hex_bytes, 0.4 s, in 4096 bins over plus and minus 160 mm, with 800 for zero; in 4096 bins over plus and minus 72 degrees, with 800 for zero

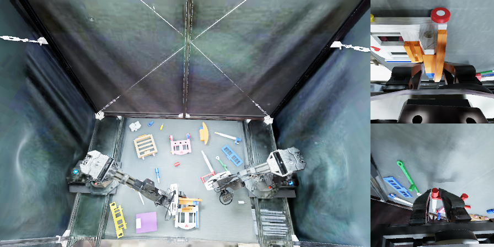R 203 1160 267, 5 94 33, -90 18 -40, 18. L 34 1148 129, 62 78 -1, 2 0 100, 28. Camera 1215, 2 88 47, 100 -2 0

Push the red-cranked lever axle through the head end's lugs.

CF277B6CF8DA65341CFFF800800800800800800FFF
